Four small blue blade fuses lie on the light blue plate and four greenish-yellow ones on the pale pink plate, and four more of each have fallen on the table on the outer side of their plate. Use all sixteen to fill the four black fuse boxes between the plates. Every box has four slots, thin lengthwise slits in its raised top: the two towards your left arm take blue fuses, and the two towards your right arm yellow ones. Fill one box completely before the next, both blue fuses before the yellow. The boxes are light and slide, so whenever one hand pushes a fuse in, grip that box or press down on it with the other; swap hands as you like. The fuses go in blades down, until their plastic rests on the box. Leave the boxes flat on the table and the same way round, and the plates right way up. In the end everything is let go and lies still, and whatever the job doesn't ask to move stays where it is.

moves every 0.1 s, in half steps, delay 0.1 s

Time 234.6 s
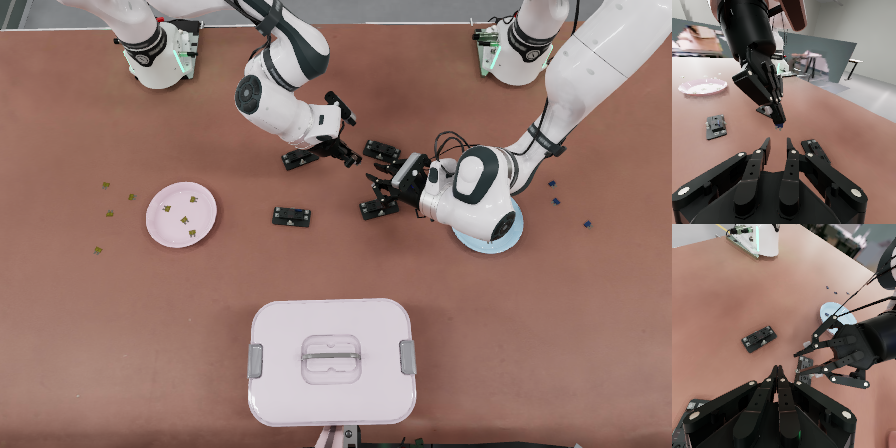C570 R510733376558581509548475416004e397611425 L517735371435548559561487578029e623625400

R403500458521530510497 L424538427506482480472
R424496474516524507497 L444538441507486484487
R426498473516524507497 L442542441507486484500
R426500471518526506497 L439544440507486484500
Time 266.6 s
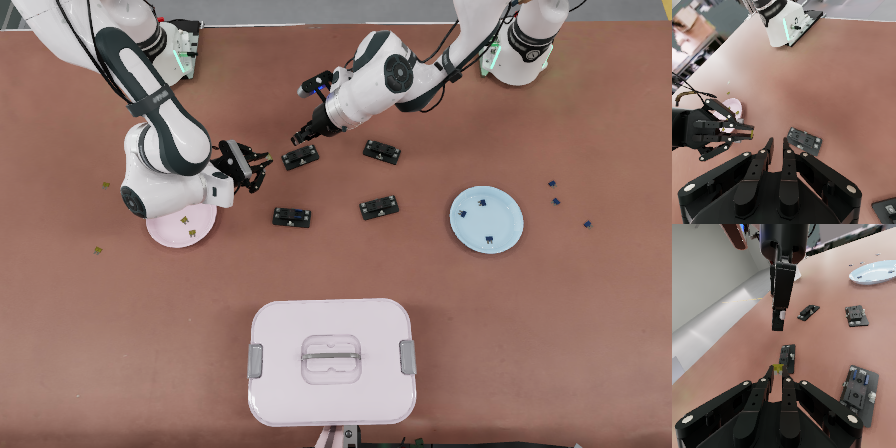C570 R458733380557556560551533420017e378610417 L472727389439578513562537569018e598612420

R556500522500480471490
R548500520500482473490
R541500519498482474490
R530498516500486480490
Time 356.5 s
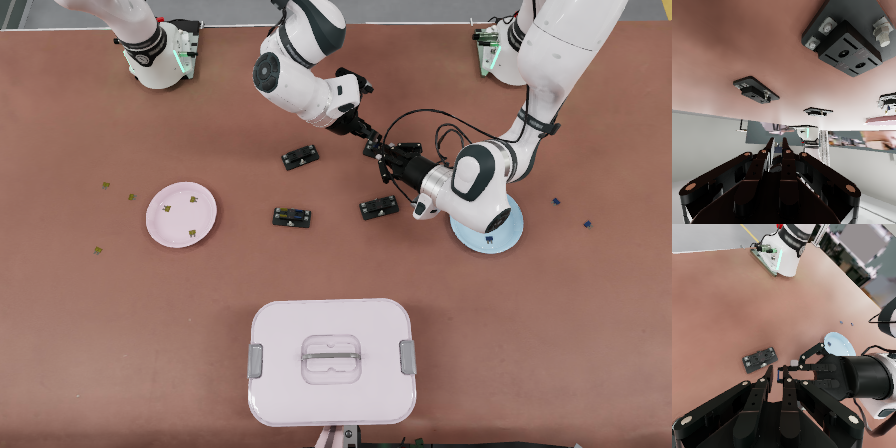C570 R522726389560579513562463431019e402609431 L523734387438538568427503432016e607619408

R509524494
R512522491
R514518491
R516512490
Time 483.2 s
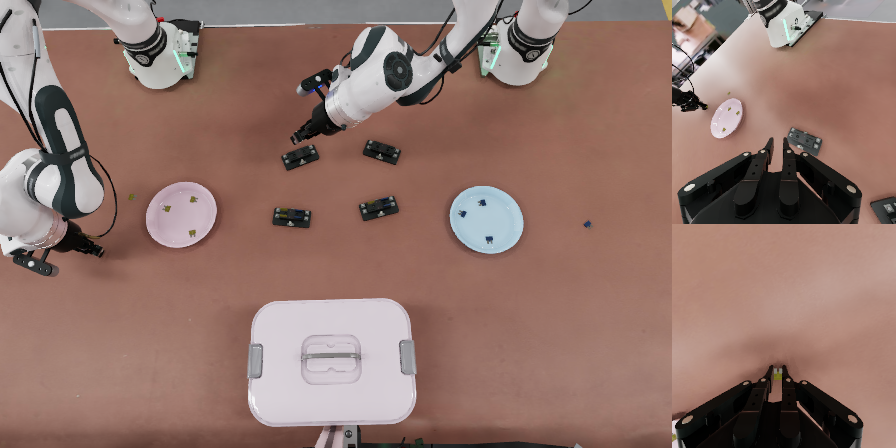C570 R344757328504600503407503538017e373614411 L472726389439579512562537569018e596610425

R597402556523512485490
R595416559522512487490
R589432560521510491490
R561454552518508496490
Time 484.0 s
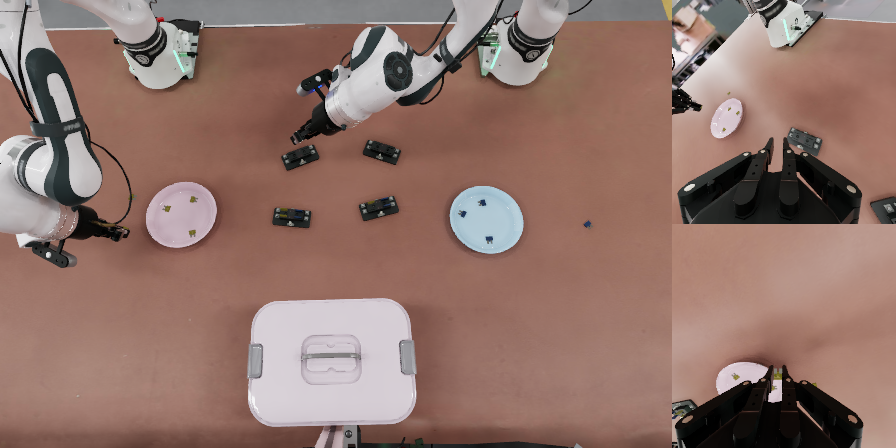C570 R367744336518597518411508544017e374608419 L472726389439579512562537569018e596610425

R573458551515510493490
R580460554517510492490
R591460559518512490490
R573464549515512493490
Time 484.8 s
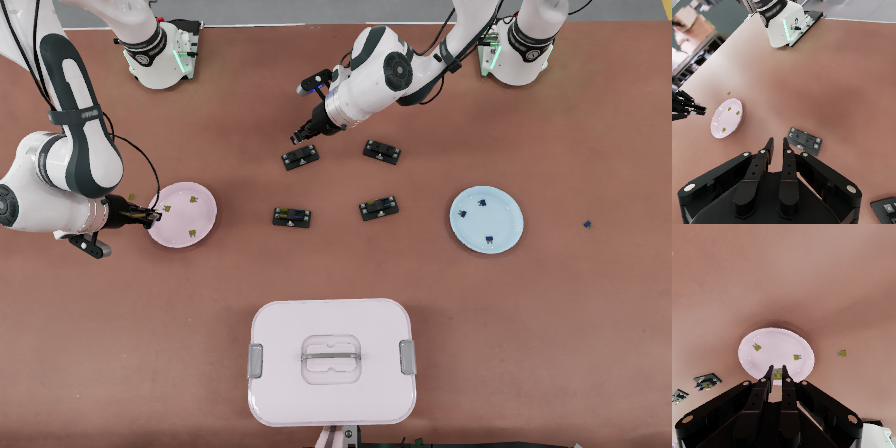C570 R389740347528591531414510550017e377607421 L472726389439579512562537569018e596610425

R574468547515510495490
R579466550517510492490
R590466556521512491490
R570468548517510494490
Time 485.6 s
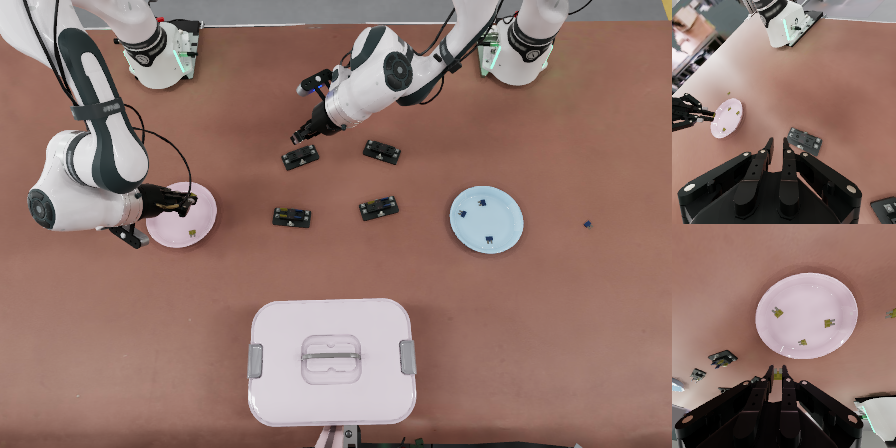C570 R411737356539582541417511555017e380607422 L472726389439579512562537569018e596610425

R569476544518508496490
R576478547520510496490
R585480551523510493490
R565484543520508496490
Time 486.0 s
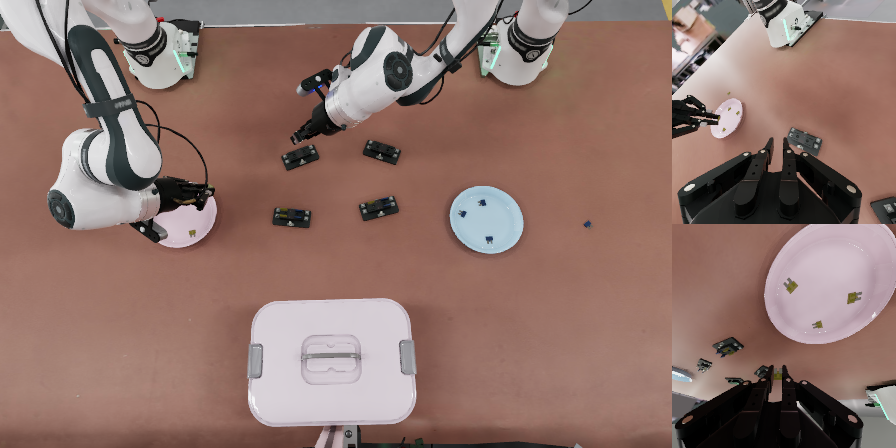C570 R422735361544578546419511558017e381607422 L472726389439579512562537569018e596610425

R567490544520506498490
R571492543522508497490
R585492549523508495490
R566494538520506498490
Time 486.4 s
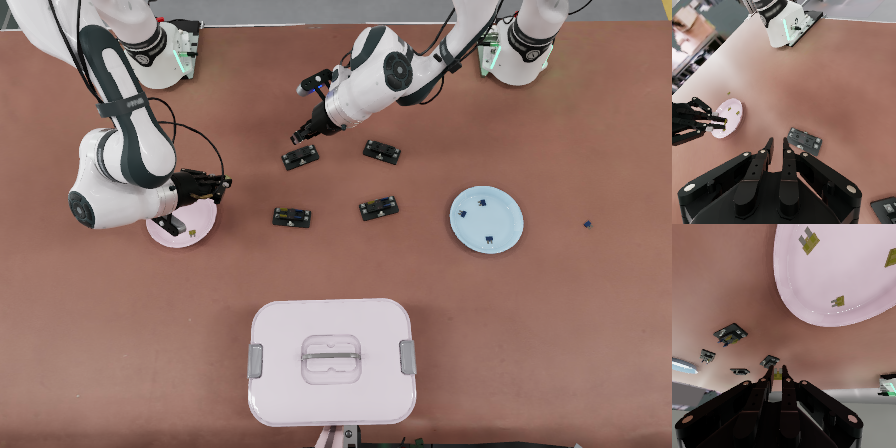C570 R431734366547573549421511560017e383608421 L472726389439579512562537569018e596610425

R568494540520506498490
R573492541522506497490
R584490545526506496490
R566492537522504499490
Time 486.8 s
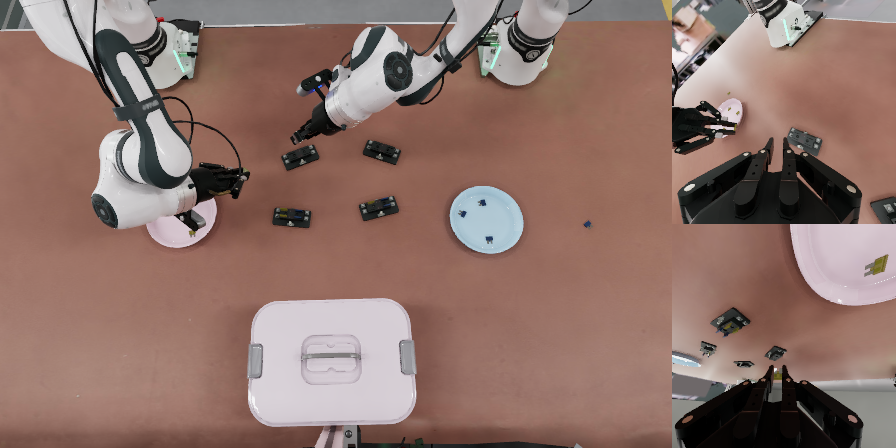C570 R442734371551567554422510562017e385609420 L472726389439579512562537569018e596610425

R568496538522504499490
R573496541524506497490
R582494547526506496490
R582496547528506496490
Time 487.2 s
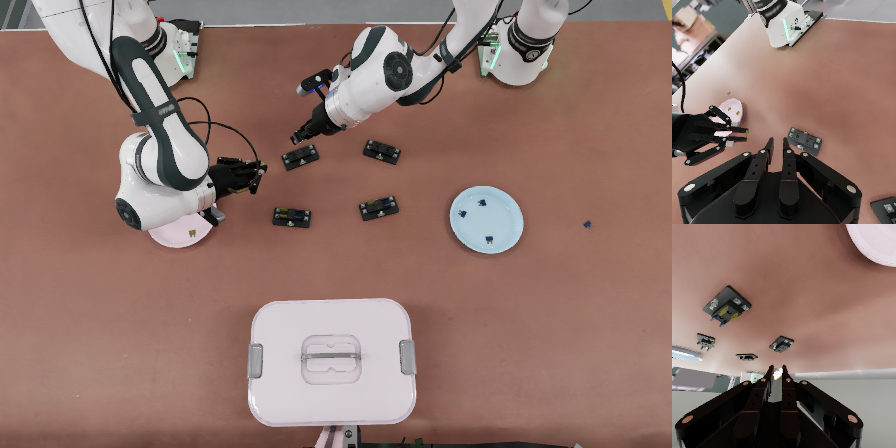C570 R454734376556559558424507565017e388612418 L472726389439579512562537569018e596610425

R574496545526504496490
R562496539526504496490
R546496531522502499490
R536494525522502499490
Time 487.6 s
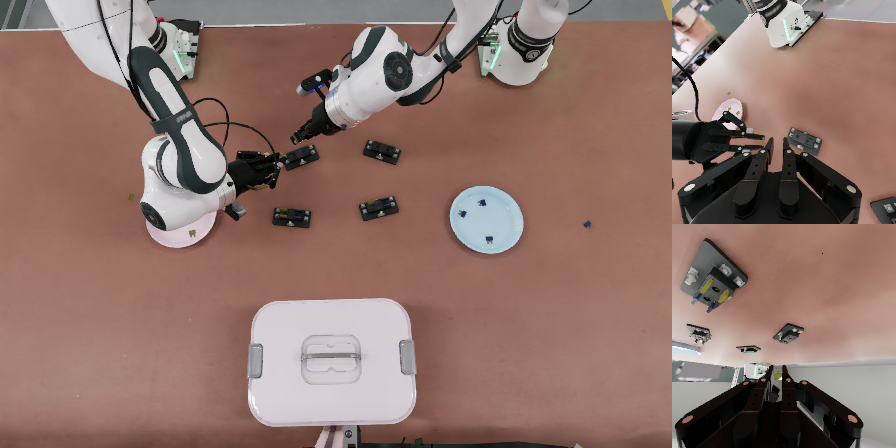C570 R464735382559551563425505566017e391615415 L472726389439579512562537569018e596610425

R531494522520502500490
R527492521520502500490
R525492521518502500490
R523492519518502500490
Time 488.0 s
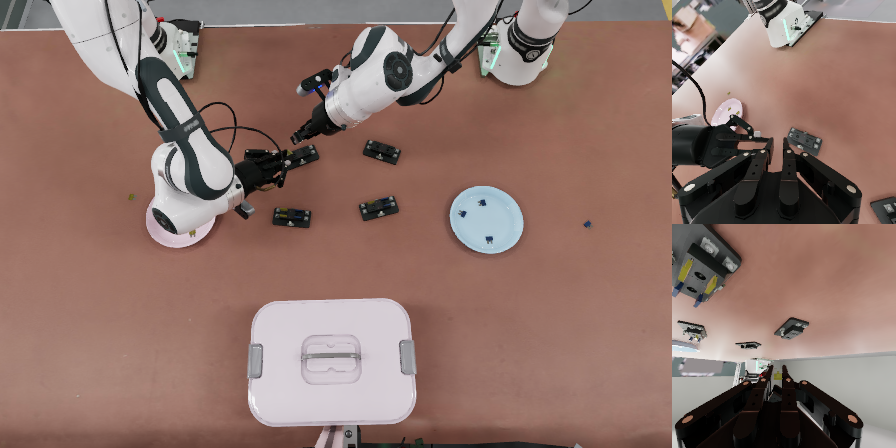C570 R468735384561545565426503567017e392618413 L472726389439579512562537569018e596610425

R516490517517502502490
R514490517517502502490
R515490519518502500490
R514490517516502500490
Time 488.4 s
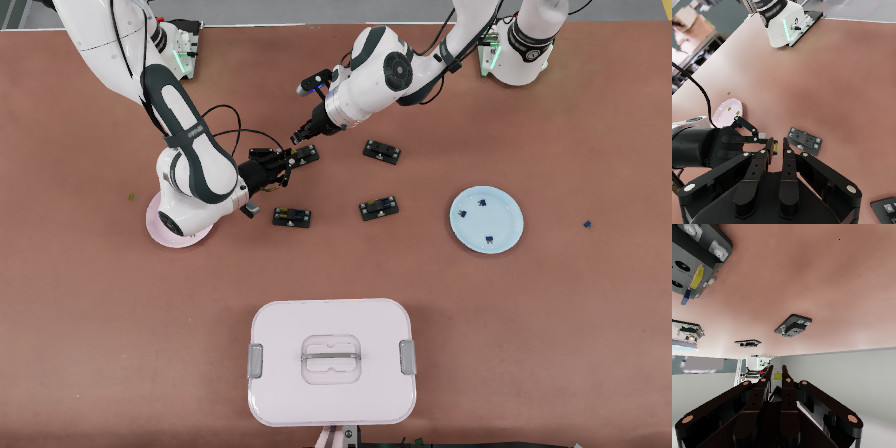C570 R470735385562542567426501568017e393620412 L472726389439579512562537569018e596610425

R509490514515500503490
R507490511511500504490
R504488507511500504490
R502486508509500504490
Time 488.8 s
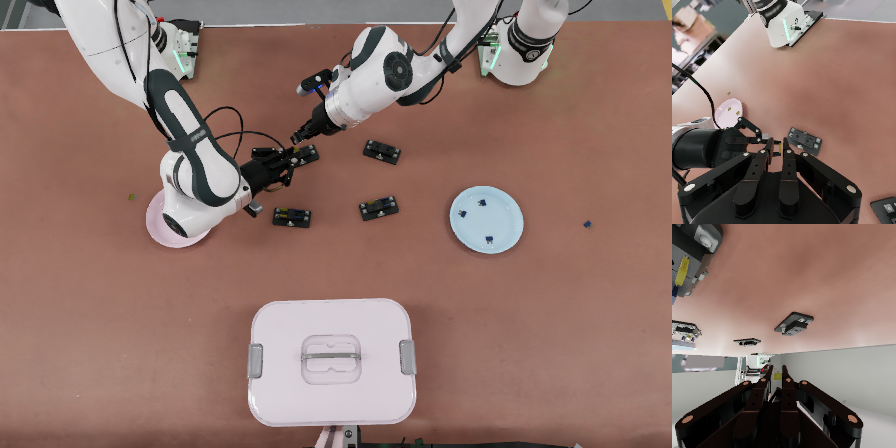C570 R472736386562540567426501568017e393621411 L472726389439579512562537569018e596610425

R500486508509502504490
R500486510509502504490
R500486510509502504490
R500486510509500504490
R500488510509500504490
R500488510509500504490
R500488510509500504490
R500488510509500504490
R500488510509500504490
R500488508507500505490
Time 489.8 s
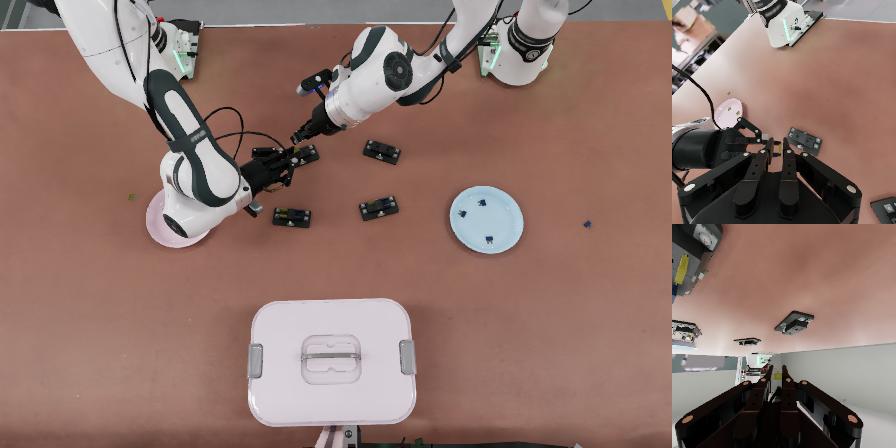C570 R472735386562539568427499568017e393621411 L472726389439579512562537569018e596610425

R499492506505500503490
R498494502
R497496503
R497496503
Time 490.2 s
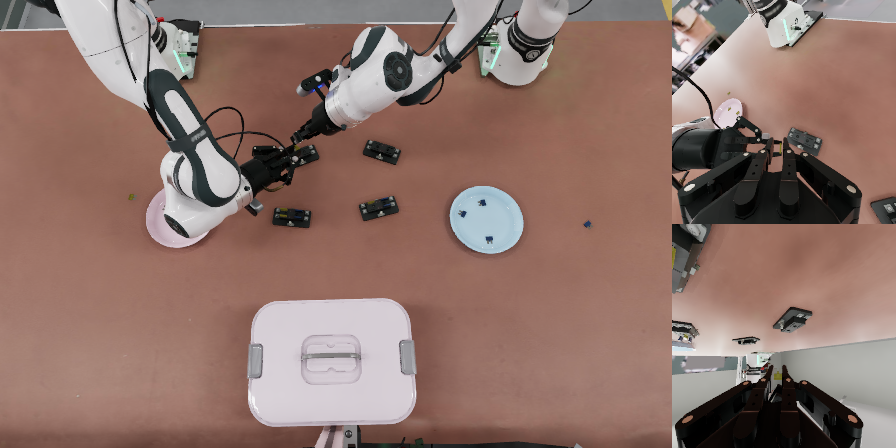C570 R472734387562538569427497568017e393621411 L472726389439579512562537569018e596611425

R497498503
R497498503
R497498503
R497498503
R497498503
R497498503
R498498502
hold
L500508498
L501514496
L501518494
L498518492
L496518491
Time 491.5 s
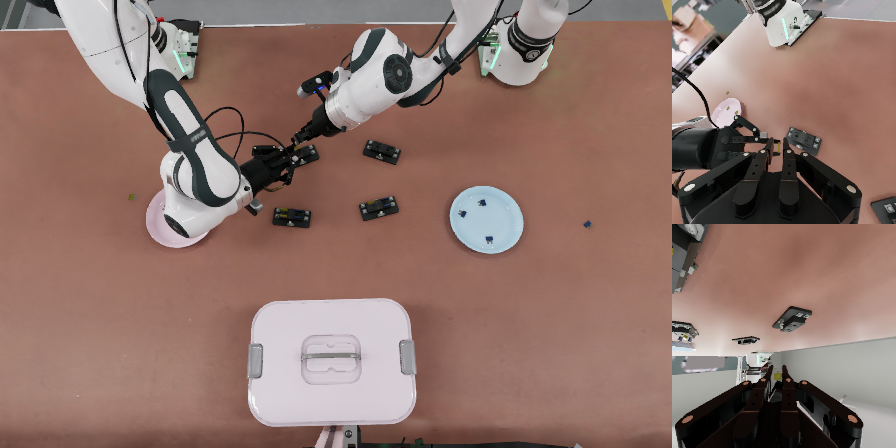C570 R472734387562538569427497568017e393621411 L472728389440579513563537568018e595611424

L494518491
L494514491
L496510493
L496506493
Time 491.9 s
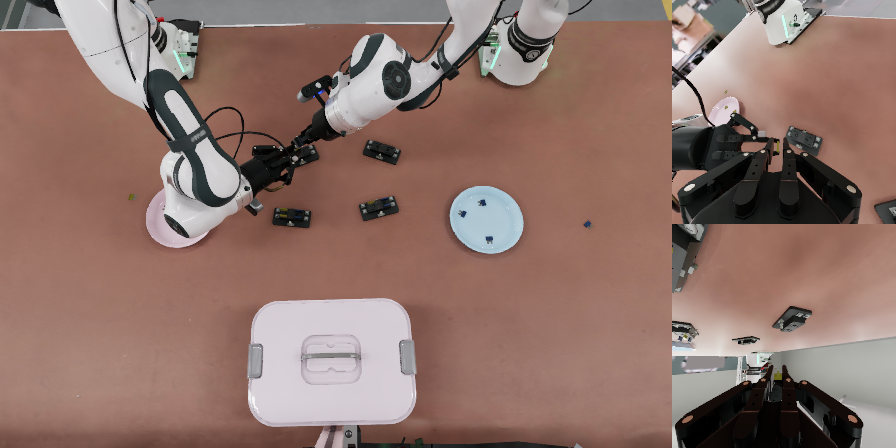C570 R472734387562538569427497568017e393621411 L472731389440579514563536569018e595613422

L497504495
L499502494
L499500496
hold
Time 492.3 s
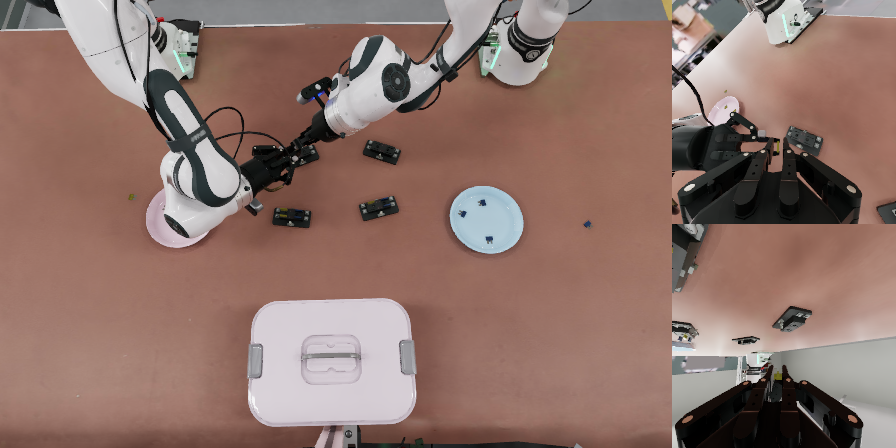C570 R472734387562538569427497568017e393621411 L472731388440578514563536569018e594613422

hold
hold
hold
hold
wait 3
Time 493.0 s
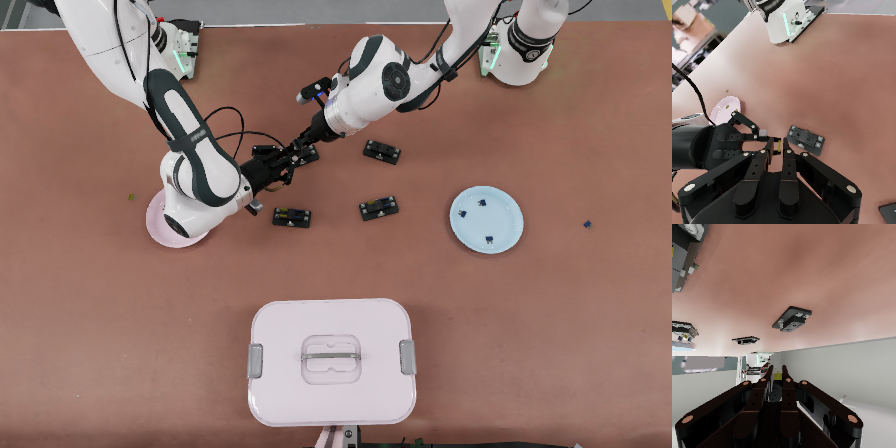C570 R472734387562538569427497568017e393621411 L471731388439578512562537569018e594613422

hold
L502502502500502500482
L502502502500502500482
L502500502500502500482
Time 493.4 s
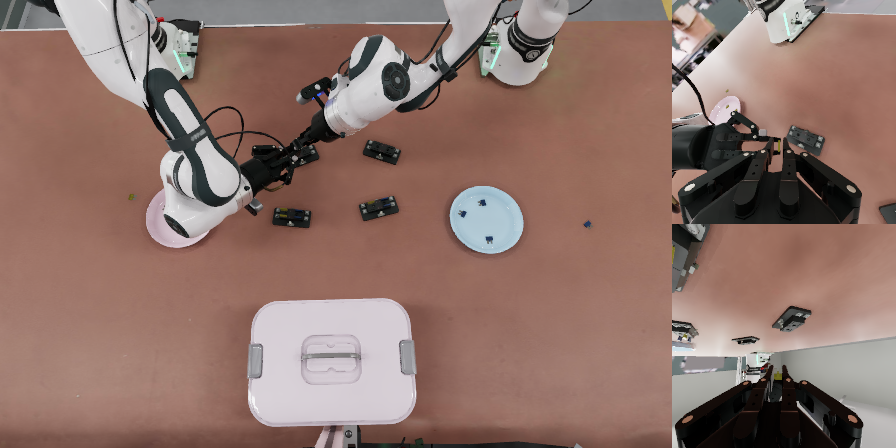C570 R472734387562538569427497568017e393621411 L472731388439578512562537569011e594614422

hold
hold
hold
hold
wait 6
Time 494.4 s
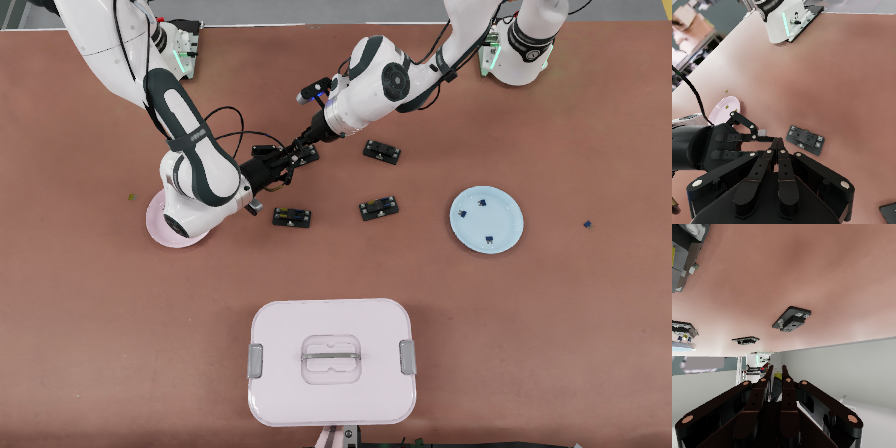C570 R472734387562538569427496568017e393621411 L472731388439578513563537568003e594614421

hold
hold
hold
R498500500500500500514
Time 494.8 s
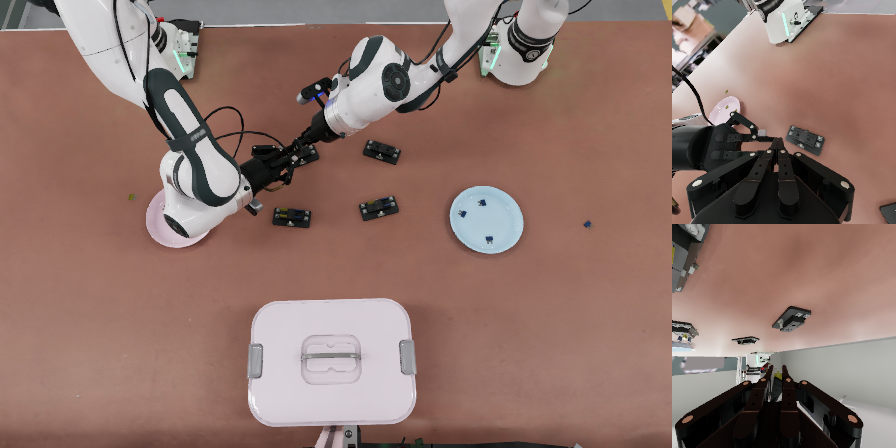C570 R472734387562538569427496568017e393621411 L472731388439578513563537568003e595614421

R498500500500500500513
R498500500500500500513
R500500500500500500505
hold
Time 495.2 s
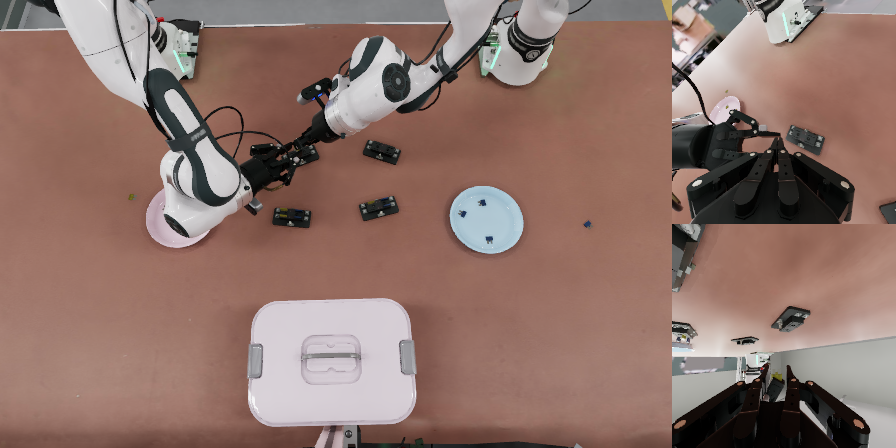C570 R472734387562538569427496568030e393621411 L472731388439578513563537568003e595614421

hold
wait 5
R493504489 L502496502
R486510483 L502492502
R483508479495498495500 L514492499503492497497
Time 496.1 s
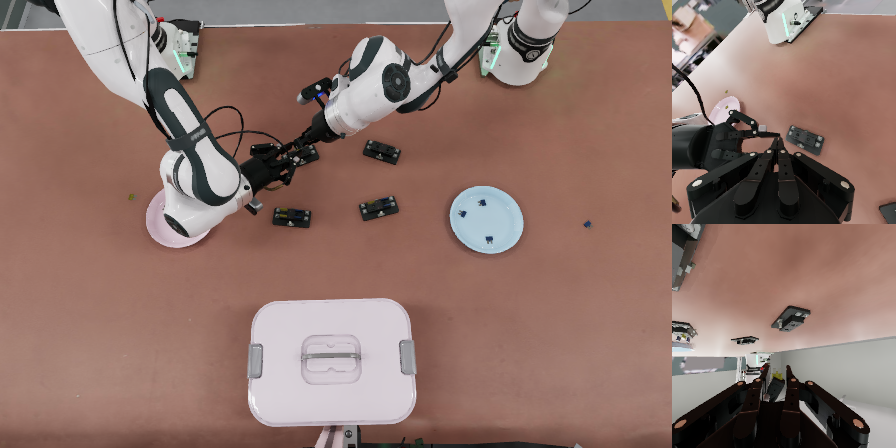C570 R471734387562538569427496568029e393621411 L472731388439578513563537568003e595614421

R482508475488496490500 L524494497507486494497
R487506470475488479500 L544496488512474491497
R490506465465484473500 L563500480518466488497
R501506457460482470500 L580502466522460487497
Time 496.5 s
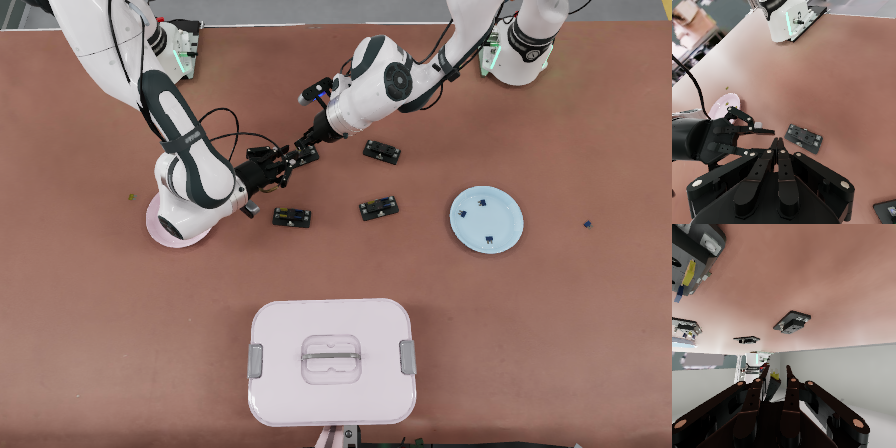C570 R469734384562539568425507566029e392621411 L475731387440579512559533574003e596612422

R508508453460480468500 L591502457522456489497
R510508461468484474500 L576500465519464492497
R516512462468484476471 L576502463517466492497
R522518460468484476471 L573504461519464492497
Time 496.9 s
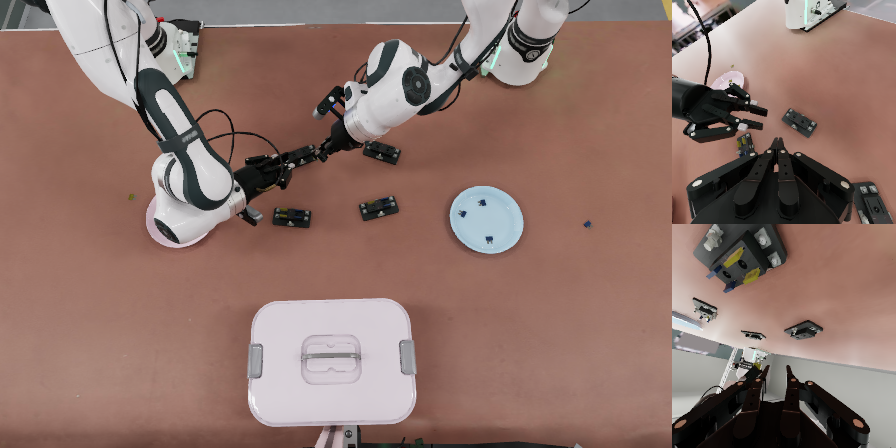C570 R470734380563542566422525558029e391621411 L485732381443581509549525584003e599610424

R522520462470484478472 L566504465517466494497
R528522461470482476489 L571506460517464494497
R530526459470482474500 L574506455517462494497
R528530461472482477500 L567506458517466494497
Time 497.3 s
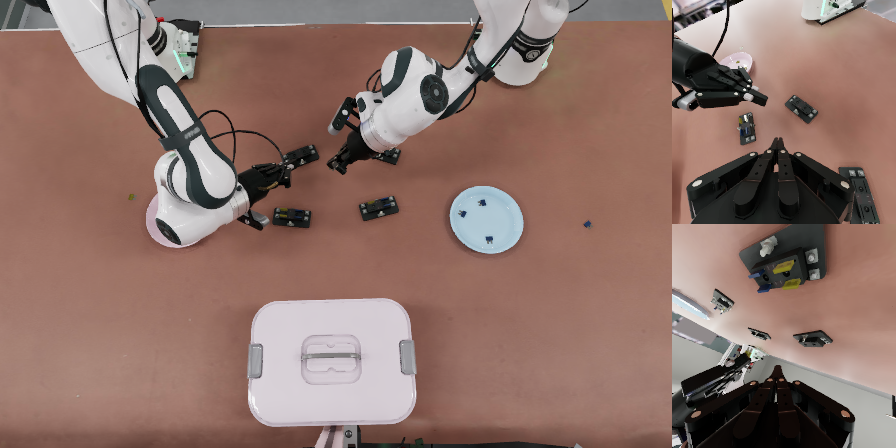C570 R473733375563546563422543546000e392621410 L496735373445583506535517592003e602608424

R532534458472482476500 L568508456517464494497
R534534458470480476500 L567510452517462494497
R532534460472482477500 L560510458516464497497
R534534460470482476500 L562516455516464497497
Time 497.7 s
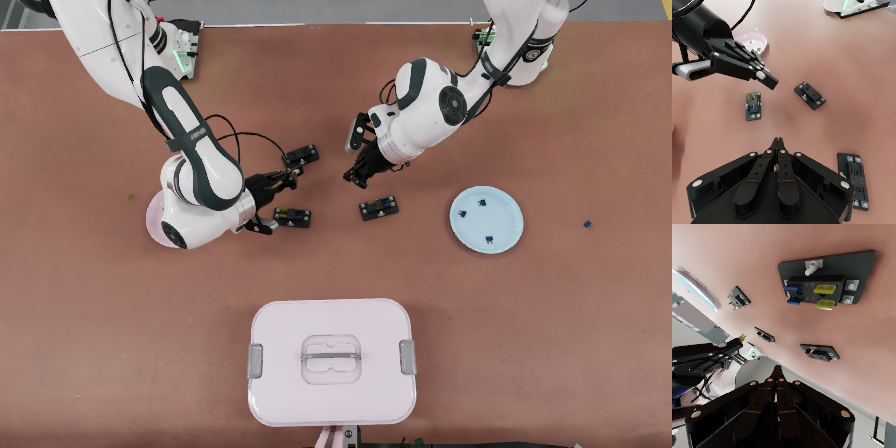C570 R476734371562548562424556533000e393623409 L506737365447585504522509597003e604607423

R538534459470480474500 L563522453518462496497
R533532464472482477500 L554520459516466497497
R538534461470480476500 L549528460518462496497
R542536458465476473500 L544536459518456496497
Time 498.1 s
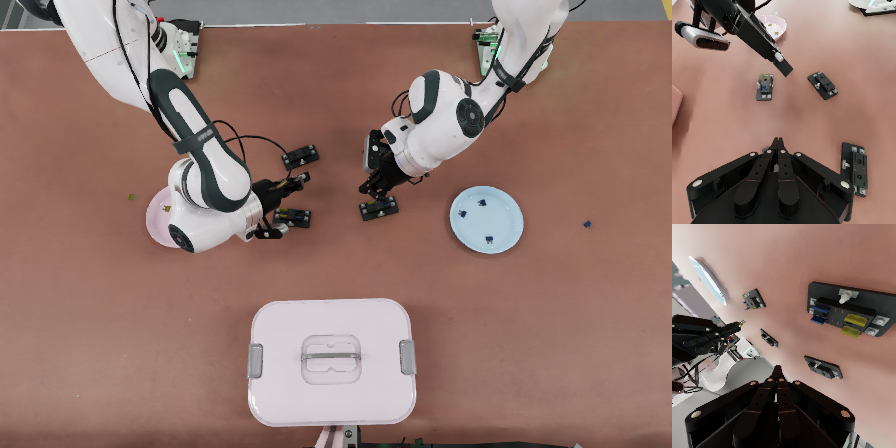C570 R480736368563550560428566520000e394625408 L514740359449586502509503600003e606608422

R548538457460474470500 L531546466520452496497
R552540456459472470500 L520552471520450496497
R554542455459472470500 L506550480516456497497
R556542457459470470500 L492542483510462498497
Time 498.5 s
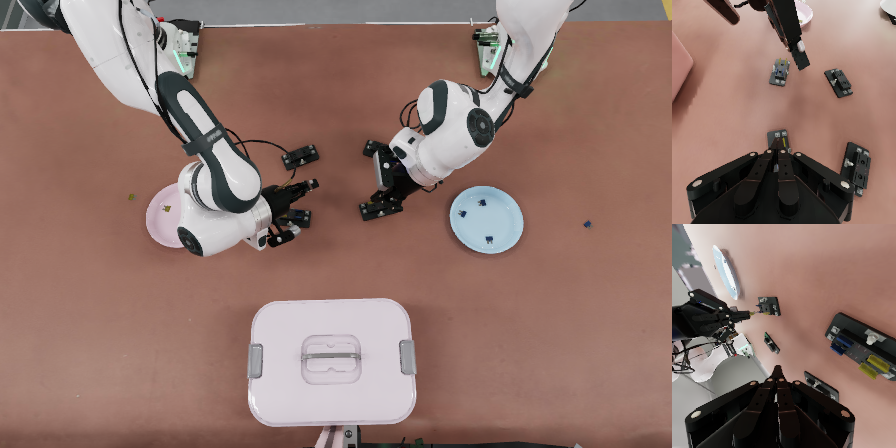C570 R485737363563553557436577499000e395628407 L521745355452587500490494599003e606609421

R556544457457470471500 L487528487506474501497
R558544458457470471500 L484518485502482502497
R559546460457468471500 L486510483500486502497
R559546462457468473500 L487508480500488502497
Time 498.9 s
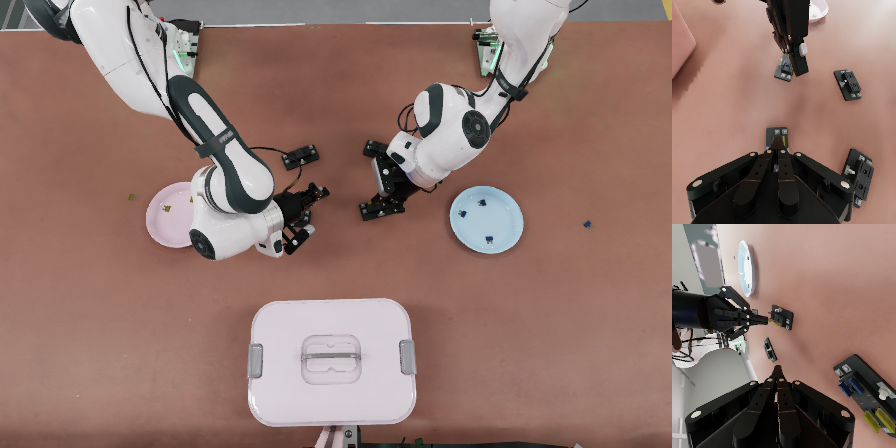C570 R493739358563556554451582471000e398633405 L521748355453588499481491598003e604610420

R559546462457468473500 L488508482500488502497
R559548462457468473500 L488508484500490502497
R560548464457468473500 L487510487500490502497
R560550466457468475500 L487510487500490502497
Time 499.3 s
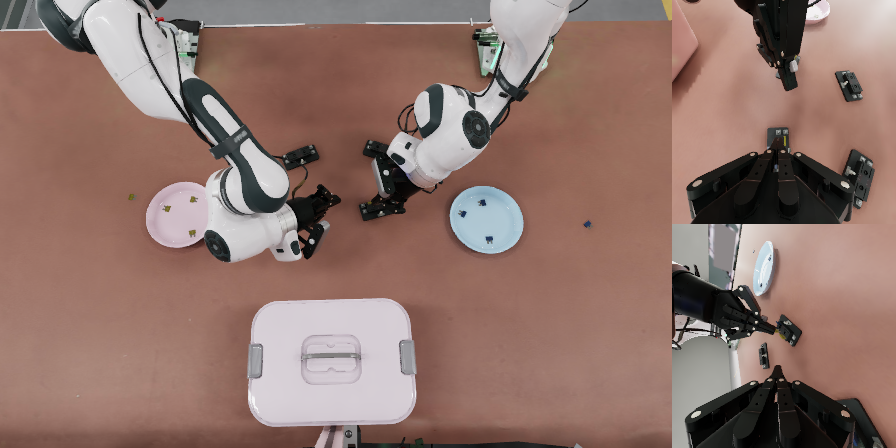C570 R499741354562559551465580450000e400637404 L521748355453588498480491598003e604610420

R560552468457468475500 L487510487500490502497
R561552470457466475500 L487510487500490502497
R559552472457466475500 L487510487500490502497
R556552475462468478500 L489510486498492502497
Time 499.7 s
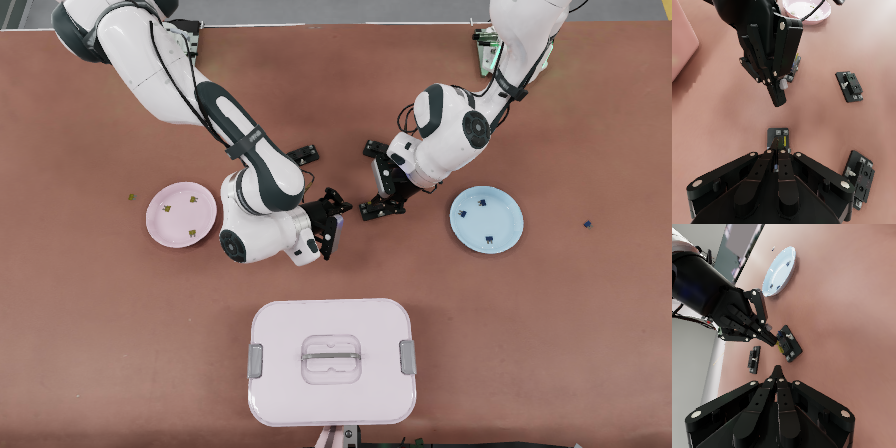C570 R506744351562562548484570430000e403641403 L521748355452588498479491597003e604610419

R547548479469476482500 L492508490
R541546483472478484500 L496506493
R534544486474478483500 L499502494
R530542489474478485500 L499498496
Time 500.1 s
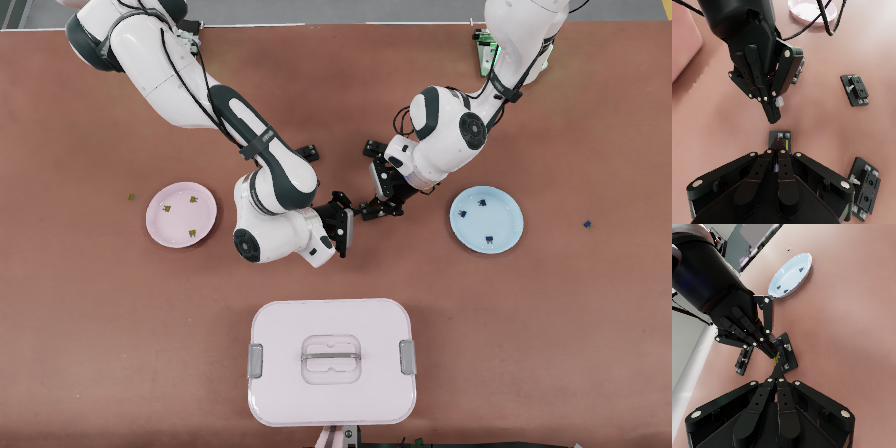C570 R512748349561564546500558418000e406646402 L519749354452588496476491597003e602612419

R524540490479482488500 L499496496
R525540492477480487500 L502498498
R525540494472476484500
R524540497474478485500
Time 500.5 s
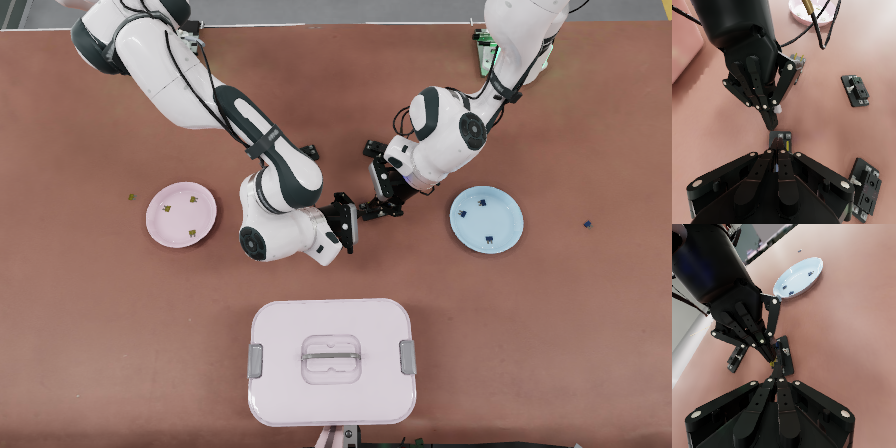C570 R514749349561566544511548413000e407647403 L519749353452588496476491597003e602612418

R520538498477480487500
R516538498479484490500
R512536497486488493500
R510534500491492496500
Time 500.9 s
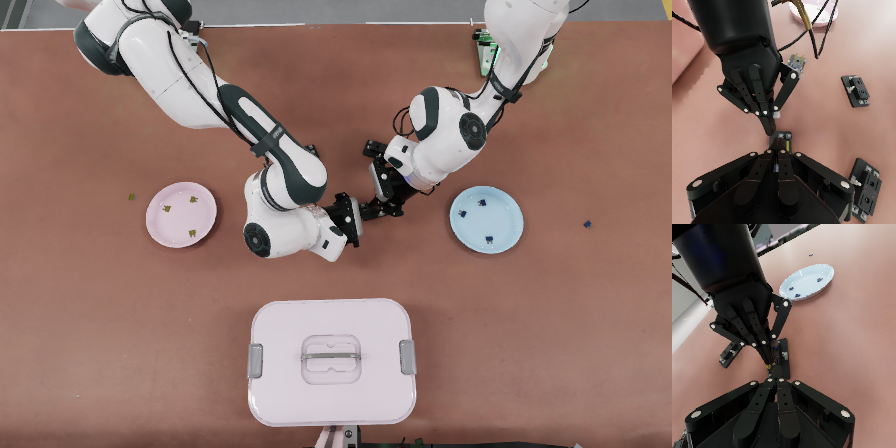C570 R516750349561567542520539410000e407648403 L519749353452588496476491597003e602612418

R506532501495494497500
R506532501495496497500
R506532501
R506532501
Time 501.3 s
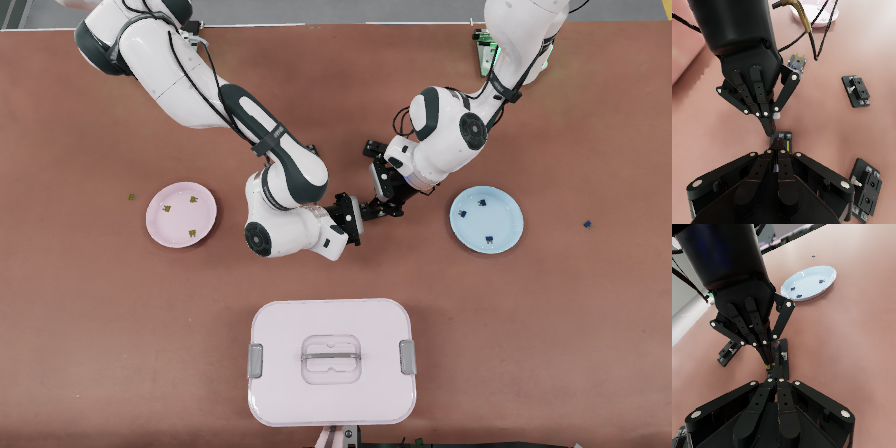C570 R516750348561567542522537409000e407648403 L519749353452588496475491597003e602612418

R506532501
R504532501
R504532501
R504532501
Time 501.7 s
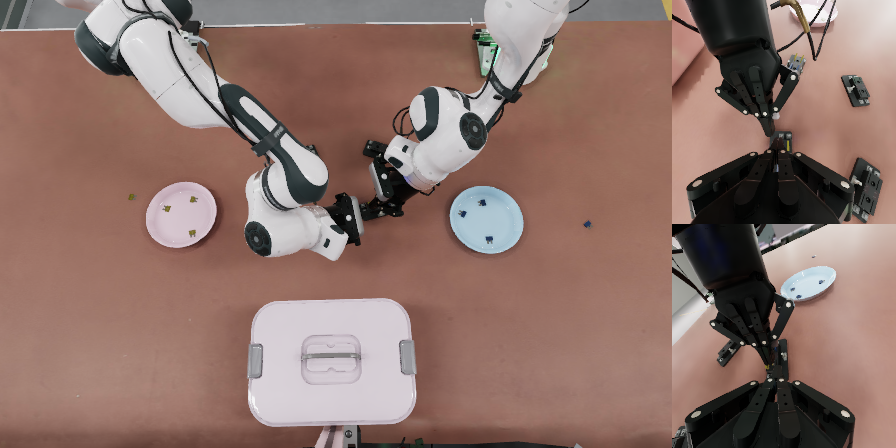C570 R516750348561567542522536409000e407648403 L519749353452588496476491597003e602612418

R504532501
R504532501
R504528501
R506520501
R507508496
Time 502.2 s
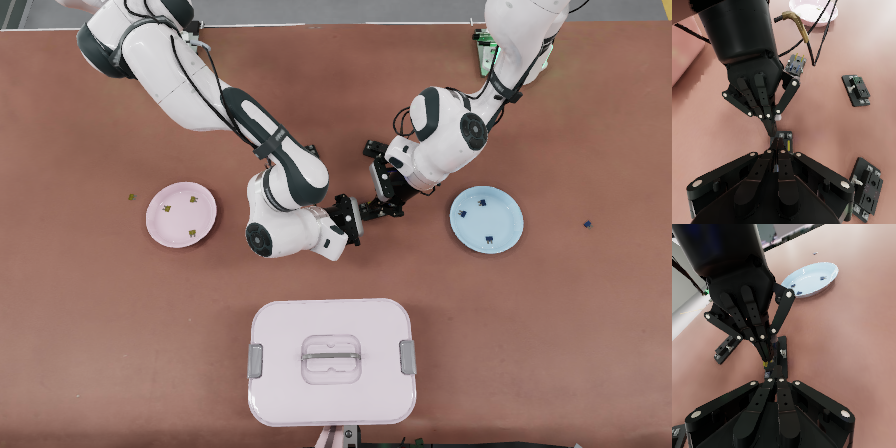C570 R516754349561567542523536409000e408649402 L519749353452588496476491597003e602612418

R507498494
R506494492
R505494495
R505496495
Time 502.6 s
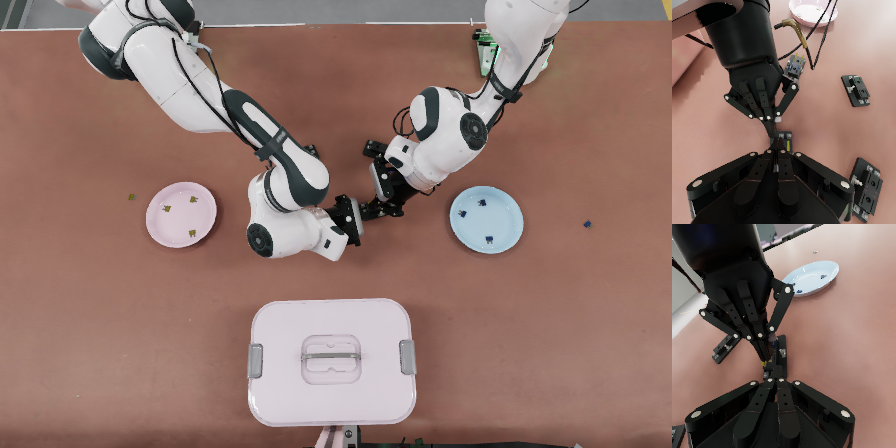C570 R516754349561567542523535409000e408650402 L519749353452587496476491597003e602612418

R505496495
R505496495
R505496495
R505498495
R503498497
R503498497
R503500497
R503500497
R503500497
R503500497
R503498497
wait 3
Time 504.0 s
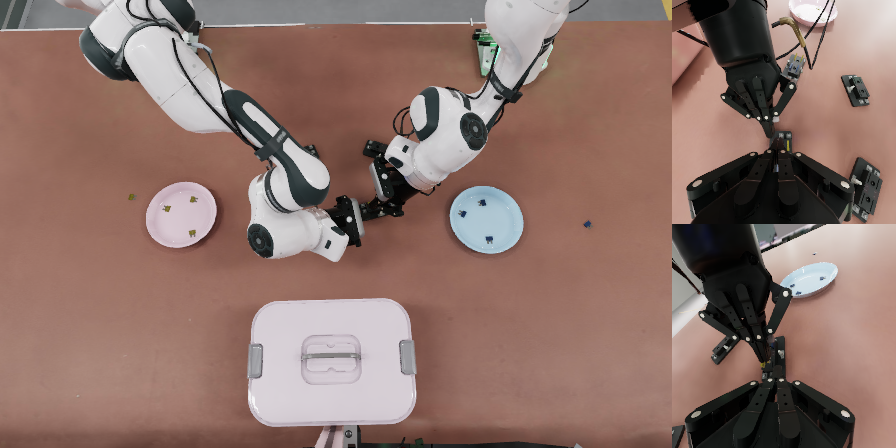C570 R517754348562567541523535409000e408651402 L519749353452587496476491597003e602612418

hold
R501506504 L500500500
R501510506 L500504500
R501514506 L500506500
R501516504 L500508500
R500516502 L500508498
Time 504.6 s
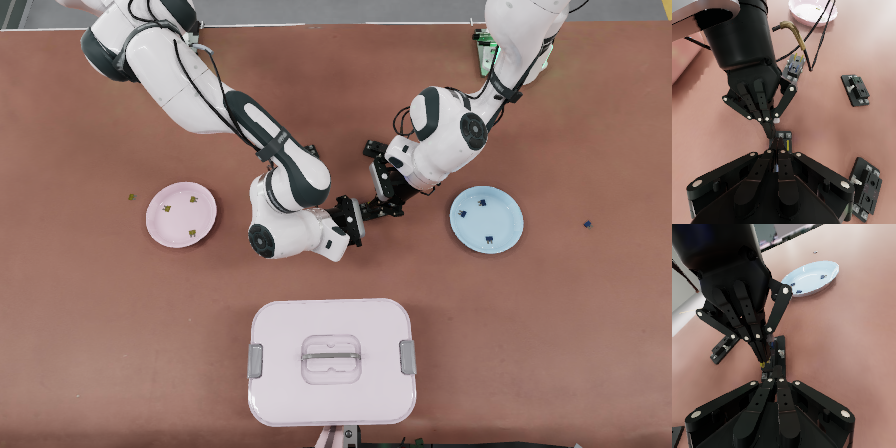C570 R517756349561567542523535409000e408651402 L520749353452588496476491597003e602612418

R500514498 L498510498
R502512498 L497510497
R502510498 L497510497
R502508498 L497512497
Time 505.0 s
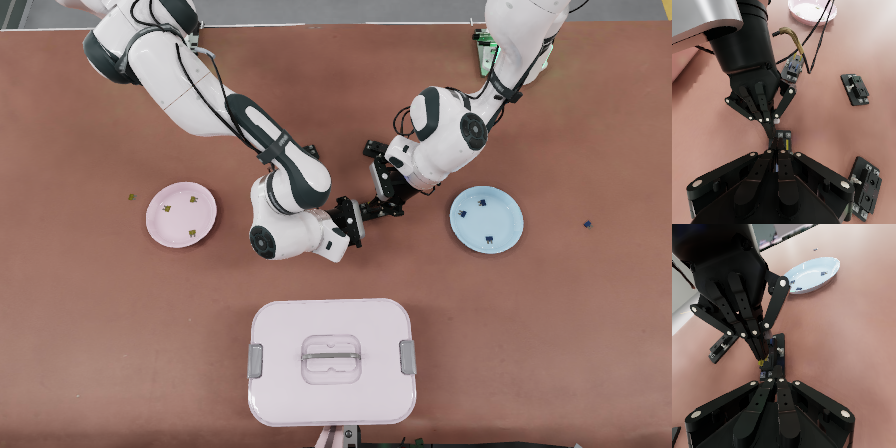C570 R517757349561567542523536410000e408653402 L520750354452588497476491597003e603612418

R500508498 L497512497
R500508498 L497512495
R500508498 L497512495
R500506498 L497510495
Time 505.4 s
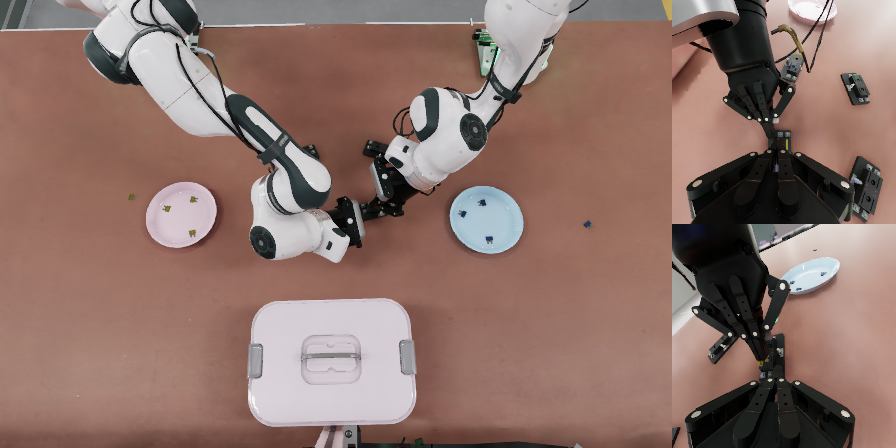C570 R517757349561567542523536409000e408653402 L520750354452588497476491597003e602612418

R500506498 L497510495
R500506500 L497510495
R500506500 L497510495
R500504500 L495508495
R500504500 L494508493
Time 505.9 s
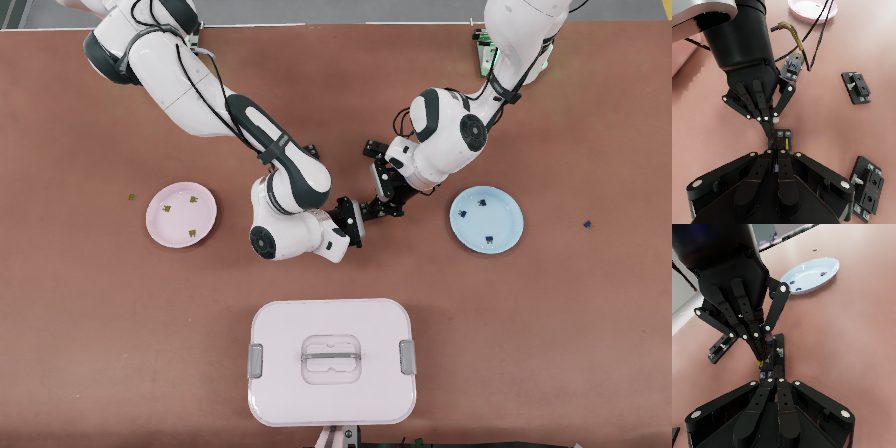C570 R517757349561567542523535409000e408653402 L520751354452588497476491597003e602613417

R500504500 L494508491
L495508489
L495508487
L495508487
L493508489
L492508494
L493508495
L493510497
L495512497
L495514495
R498504500 L496514493
R498504500 L496514491
R498504500 L496514491
